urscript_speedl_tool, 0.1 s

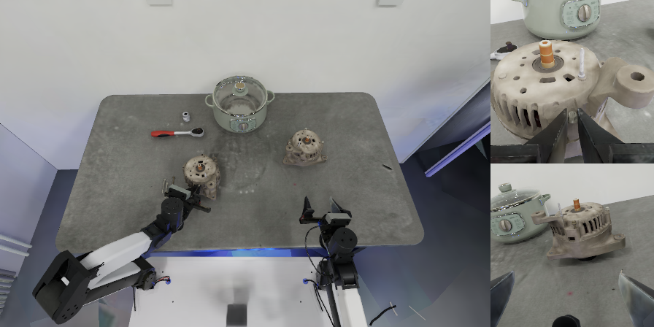R 260 825 340, -12 17 98, 97 25 8, 88. L -156 858 400, 34 37 86, 93 1 -37, 8. Camera 979, 1 86 50, 100 -1 0

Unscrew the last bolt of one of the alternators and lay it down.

speedl(in_tool([0.000, 0.000, 0.000, 0.00, 0.00, 0.00]), a=5) # right
rq_move(0) # right
speedl(in_tool([-0.001, 0.004, -0.003, 0.67, -0.01, -0.26]), a=5) # left
rq_move(255) # left
